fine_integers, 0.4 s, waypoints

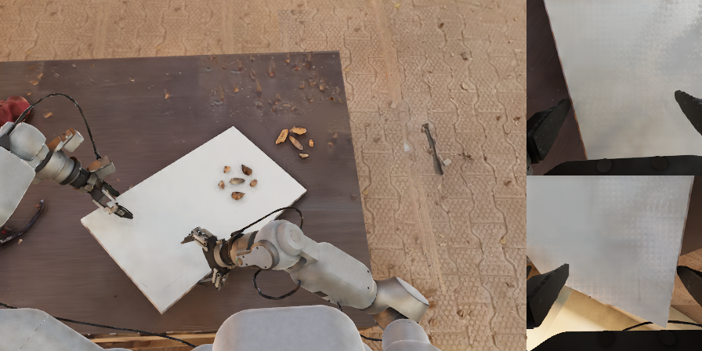R 294 190 151, 3 72 -70, -83 -37 -42, 100. L 444 356 151, -17 -48 -86, -74 -52 44, 100. Camera 48 26 1174, 42 -2 -91, -4 -100 1
29428,18981,15110,-20969,11390,4377,10040,44424,35591,15140,23523,-11189,751,10040

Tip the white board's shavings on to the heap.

32038,18463,17618,-20301,11453,4212,10040,44179,33768,17001,23316,-11060,52,10040
